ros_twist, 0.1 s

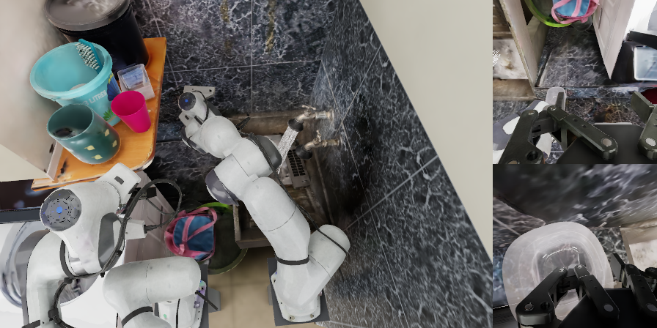R 756 91 289, 50 -10 -86, -19 -98 0, 40. L 243 275 586, 46 1 -89, -1 100 1, 88. Camera -83 -37 1313, 47 -3 -88, -9 -100 -1

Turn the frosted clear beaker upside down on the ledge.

right_twist: {linear: {x: -0.003, y: 0.001, z: 0.000}, angular: {x: 0.00, y: 0.00, z: 0.00}}
right_gripper: {position: 0.040}
left_twist: {linear: {x: 0.000, y: 0.000, z: 0.000}, angular: {x: 0.00, y: 0.00, z: 0.00}}
left_gripper: {position: 0.088}
